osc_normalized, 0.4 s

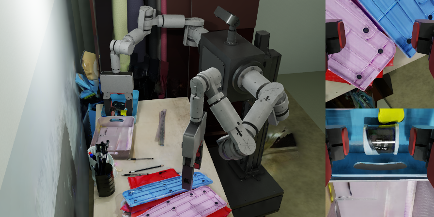R 523 -282 40, 0 0 -100, -93 38 0, 105. L 383 431 172, 0 -1 -100, -69 -72 1, 106. Camera 874 1408 1261, -29 -77 -56, -94 35 0

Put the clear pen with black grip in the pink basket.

[0.002, -0.006, 0.130, 0.000, 0.000, 0.000, -0.99, 0.000, 0.000, 0.000, 0.000, 0.000, 0.000, -1.00]
